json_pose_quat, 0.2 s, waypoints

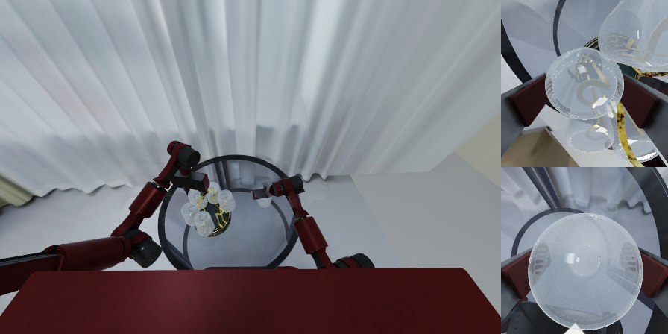R 606 -78 78, 49 8 -87, 17 -98 0, 78. L 551 262 169, 0 0 -100, -24 -97 0, 71. Base. Head 0 48. Camera 94 -2 858, 67 0 -74, -1 -100 -1
{"right": {"position": [0.606, -0.078, 0.078], "rotation": [0.021, -0.962, -0.085, -0.258], "gripper": 0.078}, "left": {"position": [0.551, 0.262, 0.169], "rotation": [0.000, 0.992, -0.123, 0.001], "gripper": 0.071}, "base": [0.000, 0.000, 0.000], "head": [0.000, 0.838]}

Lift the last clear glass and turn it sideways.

{"right": {"position": [0.604, -0.079, 0.096], "rotation": [0.021, -0.963, -0.083, -0.254], "gripper": 0.060}, "left": {"position": [0.552, 0.262, 0.170], "gripper": 0.086}}
